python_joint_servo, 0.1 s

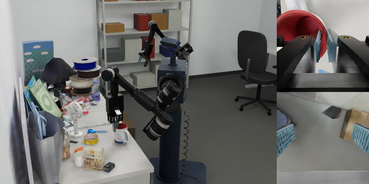R joints 52 0 -108 103 123 -20, 352 -487 204, 29 1 -96, 64 -75 19, 84. L joints -35 -8 -105 84 -125 40, 323 551 97, -1 0 -100, 75 66 -1, 9. Torso joints 81. Base. Head 50 38. Camera -100 2112 911, 17 -92 -34, -98 -18 0
right.servo_j([0.903, 0.001, -1.881, 1.791, 2.143, -0.349])
right.gripper.move(0.084)
left.servo_j([-0.619, -0.133, -1.835, 1.474, -2.189, 0.693])
left.gripper.move(0.009)
torso.move(0.081)
base.move(0.000, 0.000, 0.000)
head.move(0.878, 0.655)

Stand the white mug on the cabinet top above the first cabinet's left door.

left.servo_j([-0.605, -0.142, -1.847, 1.478, -2.175, 0.695])
left.gripper.move(0.034)
